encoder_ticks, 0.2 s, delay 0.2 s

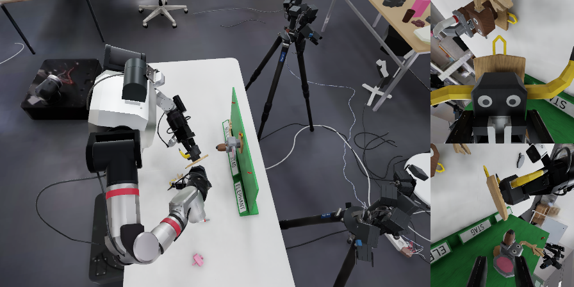R joints -12 -77 34 -126 70 -25 -89, 242 -125 249, 19 81 -56, -16 59 79, 28. L joints 4 43 -31 -116 85 23 -67, 208 65 168, 37 -80 -47, 40 60 -70, 56. Camera 231 -695 1285, 7 57 -82, 99 -13 0
1912,1170,2430,619,2848,1763,1035,28,2092,2542,1694,729,3010,2306,1284,56

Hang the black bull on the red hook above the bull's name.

1912,1170,2430,619,2848,1763,1035,29,2110,2538,1703,730,3015,2300,1266,15
